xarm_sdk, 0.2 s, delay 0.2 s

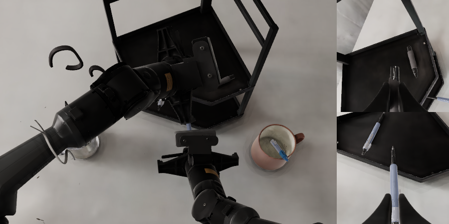R 299 -50 82, 73 20 -66, 23 -97 -5, 9. L 375 -37 279, 57 -44 -70, -82 -34 -45, 11. Camera 3 -32 980, 38 5 -92, 12 -99 0
right.set_servo_cartesian([298.7, -49.7, 81.9, -175.7, -48.8, 10.0])
right.set_gripper_position(78)
left.set_servo_cartesian([375.1, -37.3, 279.3, -147.0, -33.7, -87.2])
left.set_gripper_position(95)

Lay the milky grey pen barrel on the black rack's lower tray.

right.set_servo_cartesian([328.5, -7.1, 69.0, -177.3, -58.5, -0.6])
right.set_gripper_position(0)
left.set_servo_cartesian([398.9, -52.7, 276.8, -161.6, -37.3, -72.1])
left.set_gripper_position(0)
